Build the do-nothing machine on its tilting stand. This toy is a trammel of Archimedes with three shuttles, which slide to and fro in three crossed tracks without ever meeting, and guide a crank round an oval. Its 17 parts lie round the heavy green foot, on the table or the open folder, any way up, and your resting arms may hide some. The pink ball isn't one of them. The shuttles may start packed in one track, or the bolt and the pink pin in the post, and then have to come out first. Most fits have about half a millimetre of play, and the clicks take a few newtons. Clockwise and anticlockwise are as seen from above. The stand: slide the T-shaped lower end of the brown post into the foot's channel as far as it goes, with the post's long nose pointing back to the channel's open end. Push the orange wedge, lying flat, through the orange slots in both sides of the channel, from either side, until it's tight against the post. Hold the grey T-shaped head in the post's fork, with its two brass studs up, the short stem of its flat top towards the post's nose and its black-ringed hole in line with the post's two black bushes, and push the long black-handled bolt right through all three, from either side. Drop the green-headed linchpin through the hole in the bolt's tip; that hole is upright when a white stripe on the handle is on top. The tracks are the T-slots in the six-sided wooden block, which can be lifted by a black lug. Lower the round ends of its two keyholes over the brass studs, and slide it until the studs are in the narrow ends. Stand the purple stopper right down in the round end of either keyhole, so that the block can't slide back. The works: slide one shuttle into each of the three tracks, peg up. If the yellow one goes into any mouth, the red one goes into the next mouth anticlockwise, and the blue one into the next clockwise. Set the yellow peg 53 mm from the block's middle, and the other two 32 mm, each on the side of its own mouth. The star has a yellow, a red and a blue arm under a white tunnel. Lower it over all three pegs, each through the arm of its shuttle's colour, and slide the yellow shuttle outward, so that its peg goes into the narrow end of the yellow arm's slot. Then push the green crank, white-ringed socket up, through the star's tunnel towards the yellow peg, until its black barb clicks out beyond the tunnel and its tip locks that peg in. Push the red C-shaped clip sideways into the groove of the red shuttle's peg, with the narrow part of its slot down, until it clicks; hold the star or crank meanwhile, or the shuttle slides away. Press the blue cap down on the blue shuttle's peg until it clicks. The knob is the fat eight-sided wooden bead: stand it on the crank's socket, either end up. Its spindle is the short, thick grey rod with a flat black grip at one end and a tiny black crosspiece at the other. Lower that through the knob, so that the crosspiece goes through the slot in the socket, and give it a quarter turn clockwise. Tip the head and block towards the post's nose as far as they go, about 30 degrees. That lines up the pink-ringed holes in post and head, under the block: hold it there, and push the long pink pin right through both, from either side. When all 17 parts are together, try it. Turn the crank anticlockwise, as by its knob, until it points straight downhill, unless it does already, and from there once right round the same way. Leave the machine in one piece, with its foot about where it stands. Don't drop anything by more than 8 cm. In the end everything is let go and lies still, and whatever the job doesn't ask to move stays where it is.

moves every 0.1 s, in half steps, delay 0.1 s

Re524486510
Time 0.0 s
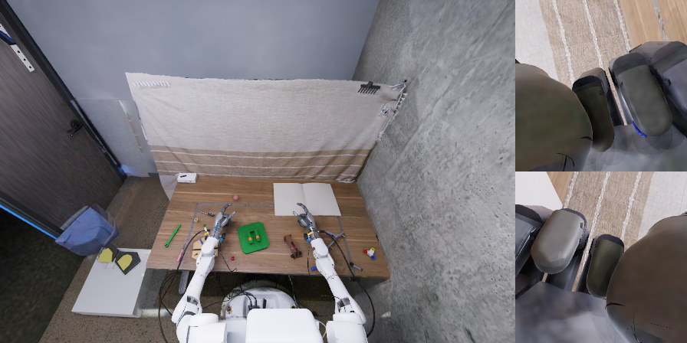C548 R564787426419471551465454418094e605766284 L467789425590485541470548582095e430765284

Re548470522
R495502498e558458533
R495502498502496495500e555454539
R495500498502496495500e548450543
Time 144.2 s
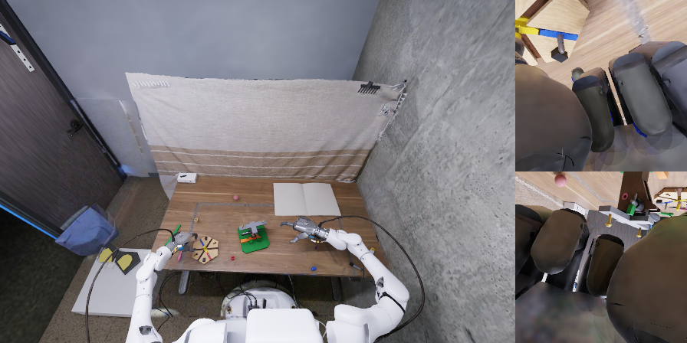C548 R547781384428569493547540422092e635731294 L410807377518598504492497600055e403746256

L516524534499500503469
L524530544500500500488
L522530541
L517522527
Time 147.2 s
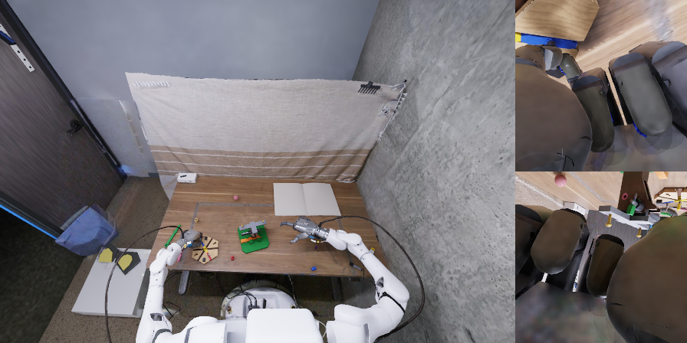C548 R547781384428569493547540422093e635731294 L415821387517598504492497600000e407750268

L479498529
L478496532
L476496531
L476498531
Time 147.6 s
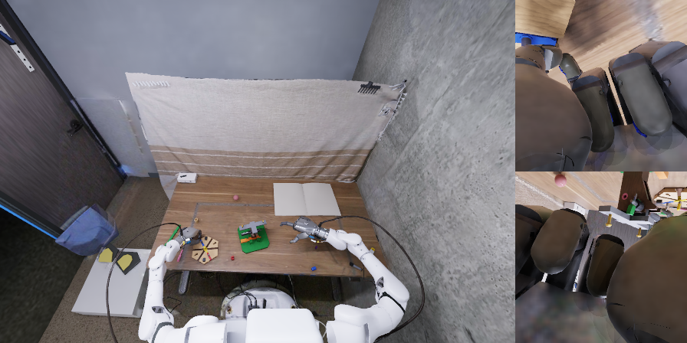C548 R547781384428569493547540422093e635731294 L412821392518598504492497600000e407749274

L477498528
L482496526
L485496519
L490498512
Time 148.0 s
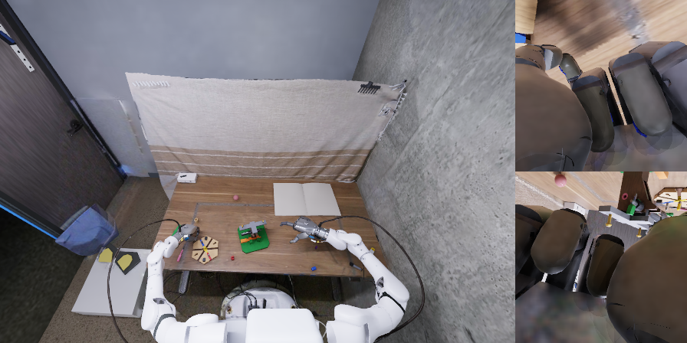C548 R547781384428569493547540422093e635731294 L409821397517598504492497600000e407748280

L491500509
L492500511
L491498514
L491498514
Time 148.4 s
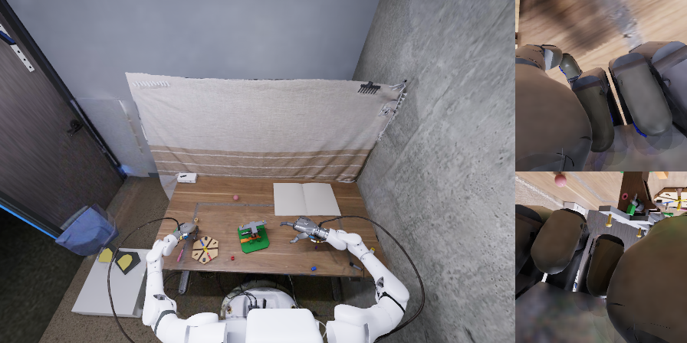C548 R547781384428569493547540422093e635731294 L407821399517598504492497600000e408747284

L492498511
L497500506
hold
hold
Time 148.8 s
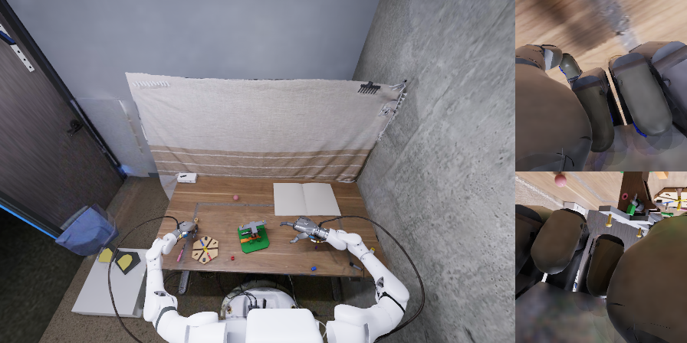C548 R547781384428569493547540422093e635731294 L406821400517598504492497600000e408747284

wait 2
L508478485499492503540
L514454470498482505540
L522440452498476510540
L524440442497472511522
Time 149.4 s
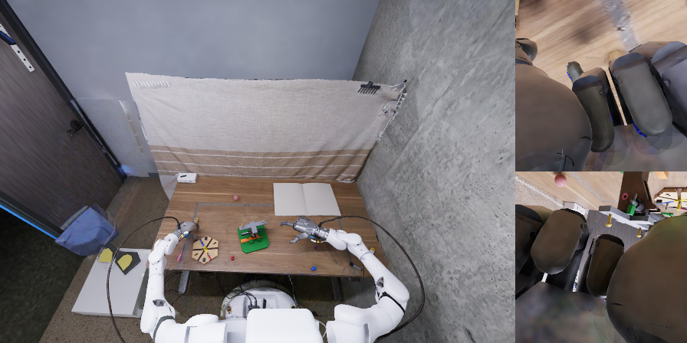C548 R547781384428569493547540422093e635731294 L408814396513599504480498598045e407750273

L534450436496470509511
L532464440496470509500
L526478459498482505500
L523488467500486504500e506506465
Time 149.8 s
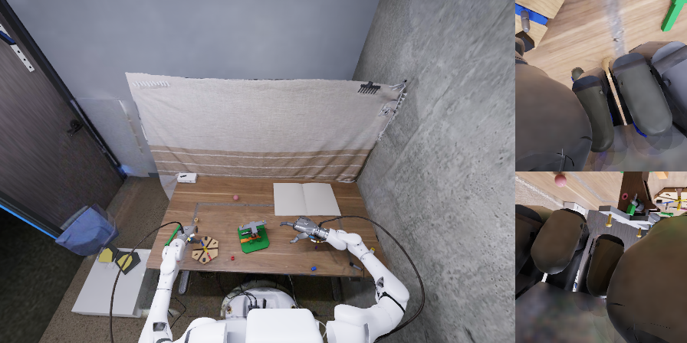C548 R547781384428569493547540422093e635731294 L413807386506600503462499593055e409754257

L516496466498482505500e506506469
L522502465496484505500
L522504473496488502500
L517504482498490501500
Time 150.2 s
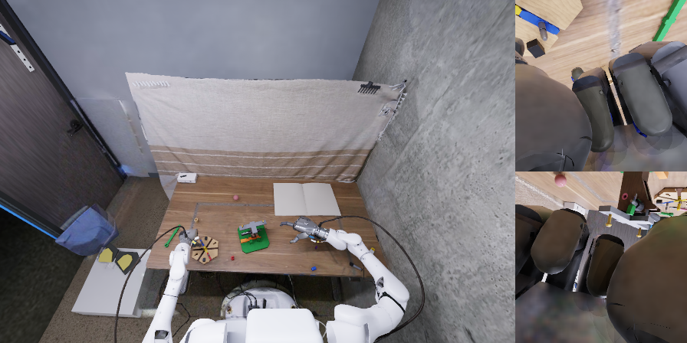C548 R547781384428569493547540422093e635731294 L415806381502600503452498588055e411755252

L514506484498492501500
L512508484498494501500
L510508485499494503500
L509508484499492503500
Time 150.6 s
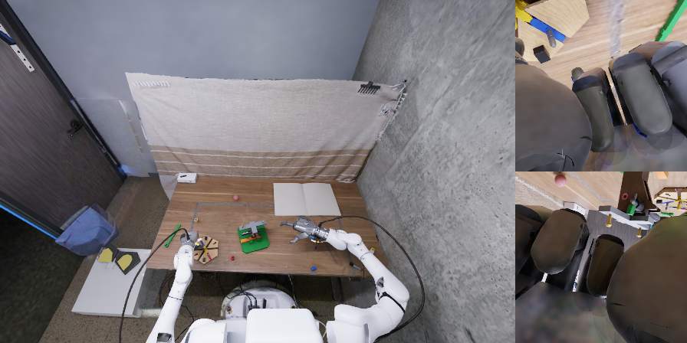C548 R547781384428569493547540422093e635731294 L416807379499600503447498585055e412757250

L514508484498492501500
L510506490
L506502494
hold
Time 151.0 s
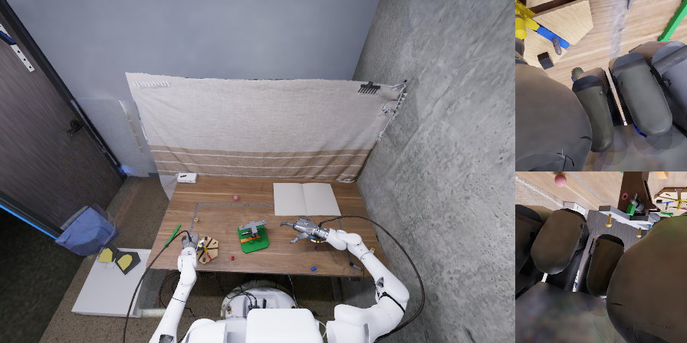C548 R547781384428569493547540422093e635731294 L418808377499600502444498583055e414758250

hold
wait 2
L499512519500500500467
L497526538500500500467
L499534546499500498488
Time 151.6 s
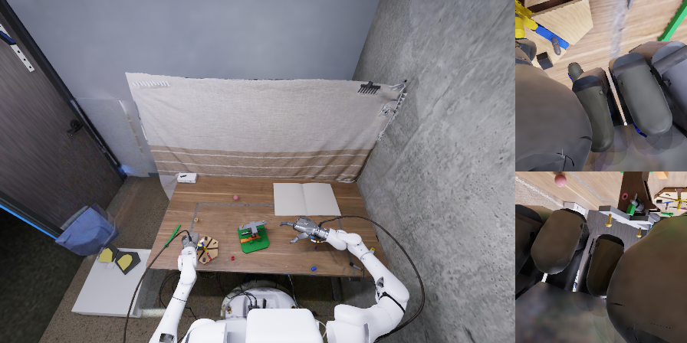C548 R547781384428569493547540422093e635731294 L417810380499600502444498583021e414759252

L501530540
L502522529
L501522520
L502524512
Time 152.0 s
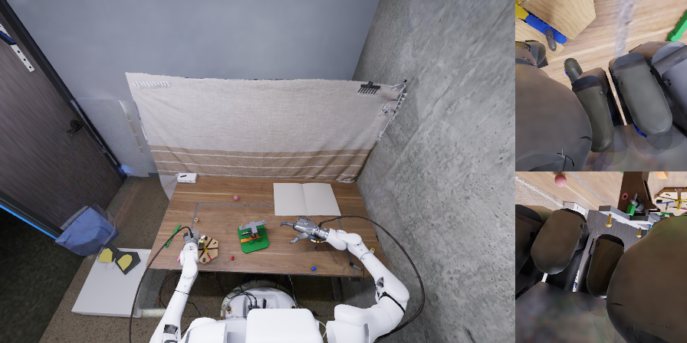C548 R547781384428569493547540422093e635731294 L417815386499600502444498583022e415760257

L502524508
L503516505
L504514503
L503516501
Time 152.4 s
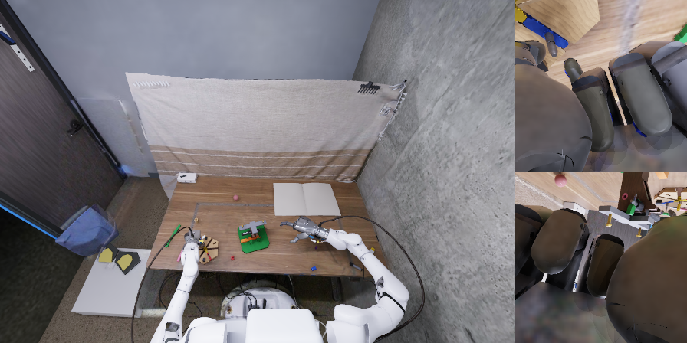C548 R547781384428569493547540422093e635731294 L417818387499600502444498583022e416761259

L502518499
L502514499
L502512499
L503512501
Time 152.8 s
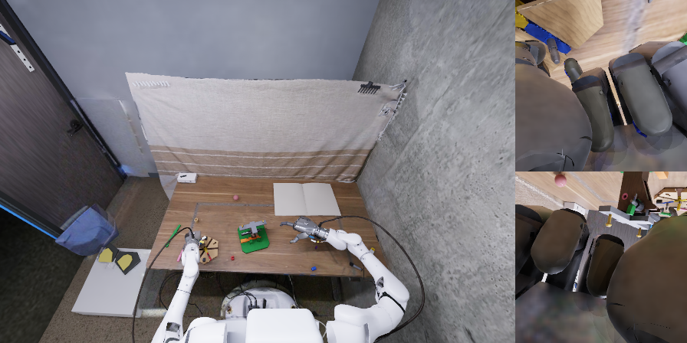C548 R547781384428569493547540422093e635731294 L417820387500600502444498583022e417761259

L503510501
L503506501
hold
hold
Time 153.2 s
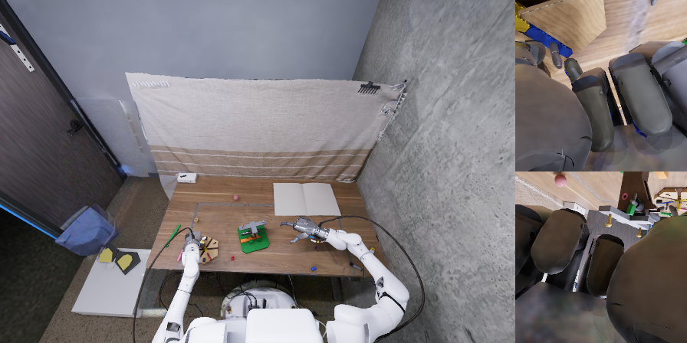C548 R547781384428569493547540422093e635731294 L417821387500600501444499583022e417762259

hold
hold
L500500500500500500476
L500500500500500500476
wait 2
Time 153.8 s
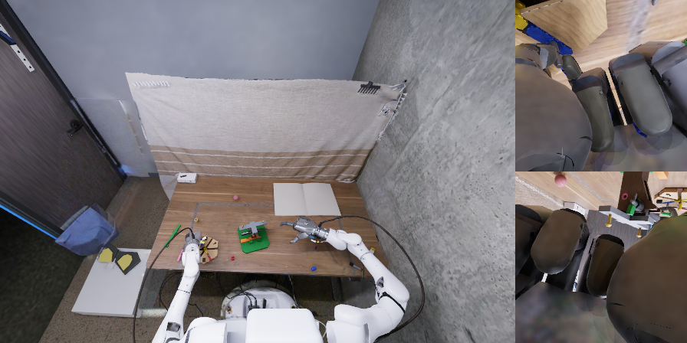C548 R547781384428569493547540422093e635731294 L417822387500600501444499583006e417762259

hold
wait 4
L492500511
L484500522
L479498529
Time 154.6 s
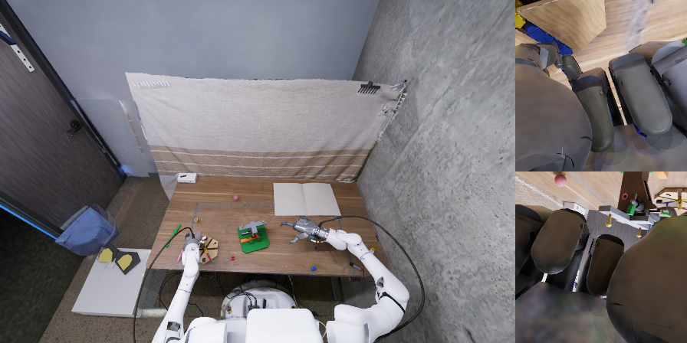C548 R547781384428569493547540422093e635731294 L416822389500600501444499583006e417762261

L478498530
L478498530
L478498530
L480498526
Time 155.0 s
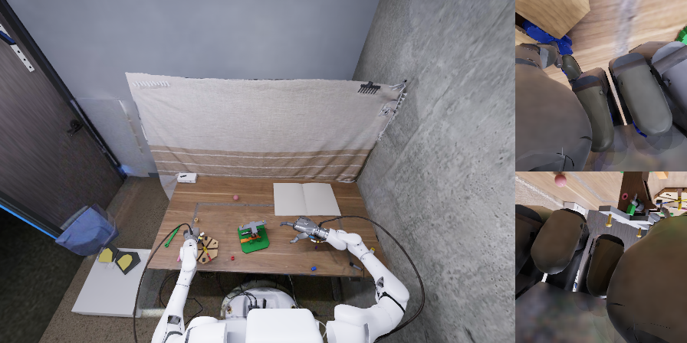C548 R547781384428569493547540422093e635731294 L412822394500600501444499583006e417761266

L483498523
L485498519
L490498510
L491498509
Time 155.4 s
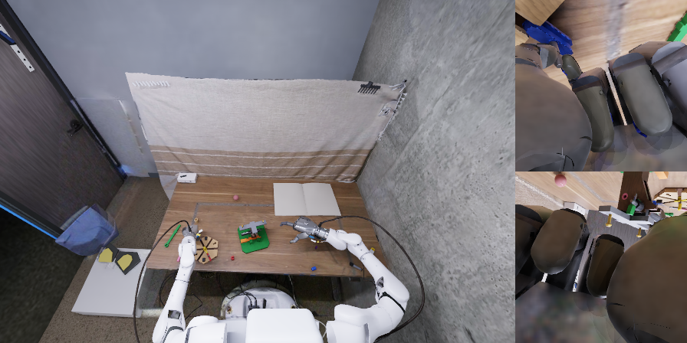C548 R547781384428569493547540422093e635731294 L409822398500600501444499583006e417760270

L490498512
L489498513
L489498513
L490498512
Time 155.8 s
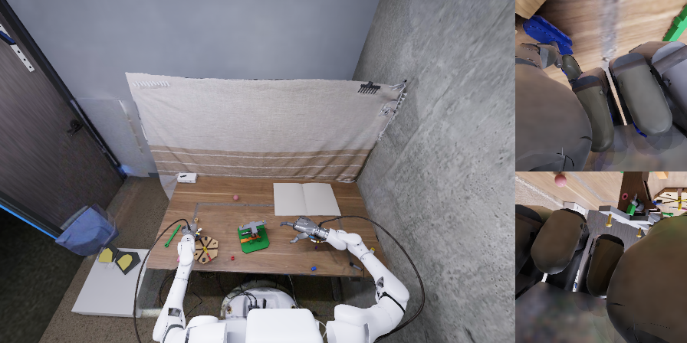C548 R547781384428569493547540422093e635731294 L408822400500600501444499583006e417760271

L494498506
L496498502
hold
hold
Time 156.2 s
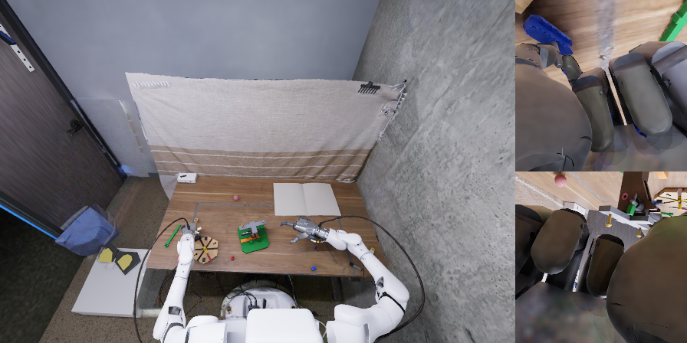C548 R547781384428569493547540422093e635731294 L407821401500600501444499583006e417760274

L510492522
L519486544
L527486560
L528492557
L521496539
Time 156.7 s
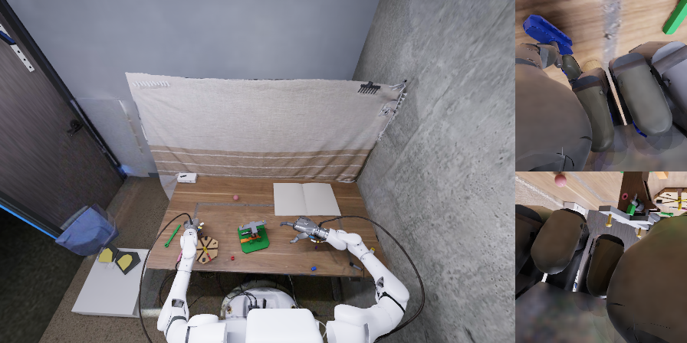C548 R547781384428569493547540422093e635731294 L411820410499600501444498583006e419759281

L517500532
L514506526
L516508526
L512504523
